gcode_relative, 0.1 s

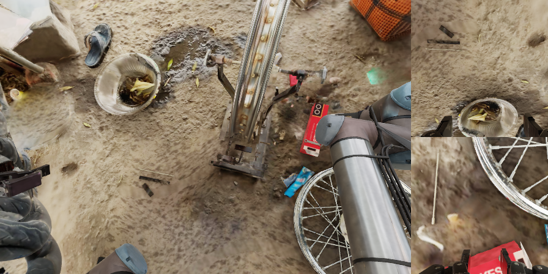R 637 -489 112, -1 0 -100, -84 55 0, 40. L 366 367 421, 47 3 -88, -2 100 2, 87. Camera 364 -80 845, 28 11 -95, 15 -99 -8

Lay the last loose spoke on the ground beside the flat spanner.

T1 G91 G1 X2.8 Y-22.6 Z-9.0 A0.0 B-0.3 C-0.5 S39.7
